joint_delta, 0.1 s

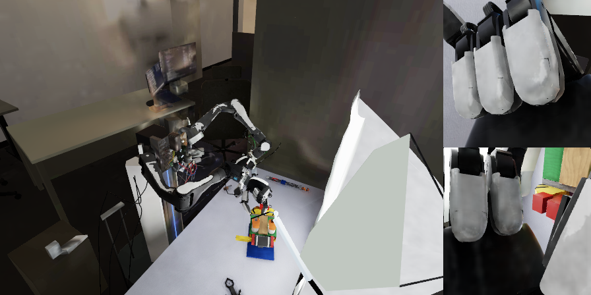R joints -6 -99 57 100 76 135, 480 -32 255, 33 -56 -76, -87 -48 -2, 45, tips 32 110 77, 35 39 82, 22 77 10, 38 76 -3, 52 74 -17. L joints 45 -40 71 125 -89 98, 297 255 134, 44 -24 -86, -89 -23 -40, 25, tips 33 -93 74, 33 -42 76, 21 -71 12, 35 -70 -1, 51 -70 -13. Camera 782 -809 1092, -45 72 -53, 85 53 0

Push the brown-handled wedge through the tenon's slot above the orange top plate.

R500500500500500500506t500499500i500501500m500500500r500500500 L570491491499500535497t500500500i500500500r500500500
